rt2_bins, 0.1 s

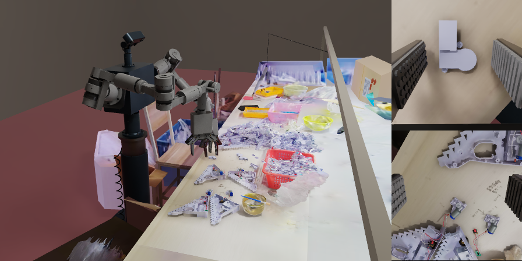R 421 -186 160, -1 0 -100, 76 65 -1, 78. L 380 111 23, 18 -20 -96, -74 -67 0, 55. Camera 932 -1679 848, -32 88 -34, 94 34 0

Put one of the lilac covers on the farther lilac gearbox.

0 128 128 128 128 128 128 0 128 128 127 128 128 128 77
